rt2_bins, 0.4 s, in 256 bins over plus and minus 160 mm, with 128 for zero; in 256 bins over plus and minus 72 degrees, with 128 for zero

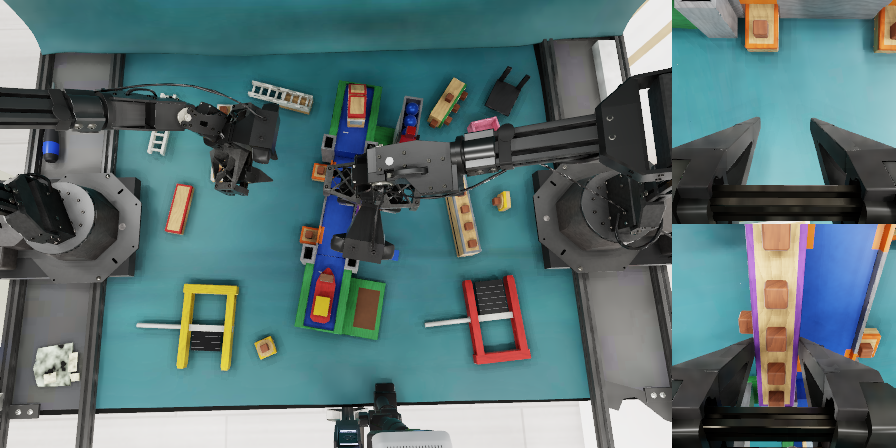R 36 -53 80, 9 0 -100, 19 98 1, 31. L 98 125 68, -8 -49 -87, -98 18 -1, 38. Camera -164 7 800, 21 0 -98, -2 -100 0

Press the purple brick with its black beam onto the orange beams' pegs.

0 128 128 128 128 128 128 193 128 128 128 128 128 128 107
